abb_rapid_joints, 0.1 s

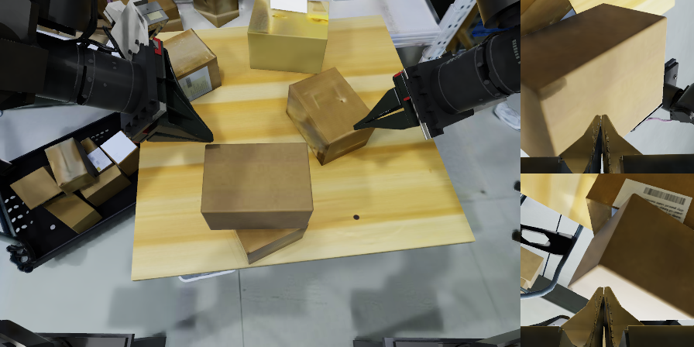R joints 14 88 83 -65 -21 81, 298 -138 209, 23 43 -87, -84 -36 -40, 0. L joints -22 85 74 -42 35 -38, 281 76 212, 25 -71 -65, -4 -68 73, 0. Camera 57 -1 548, 44 1 -90, 1 -100 0
T_ROB_R: MoveAbsJ [14.1,87.9,83.1,-64.8,-21.3,81.2], vmax, fine, tool0;
T_ROB_R: g_MoveTo 0.0;
T_ROB_L: MoveAbsJ [-21.6,84.9,73.9,-41.9,34.8,-37.7], vmax, fine, tool0;
T_ROB_L: g_MoveTo 0.0;

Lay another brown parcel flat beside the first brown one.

T_ROB_R: MoveAbsJ [17.8,79.6,76.3,-62.3,-19.2,87.3], vmax, fine, tool0;
T_ROB_L: MoveAbsJ [-20.4,78.1,71.9,-47.0,30.3,-31.7], vmax, fine, tool0;
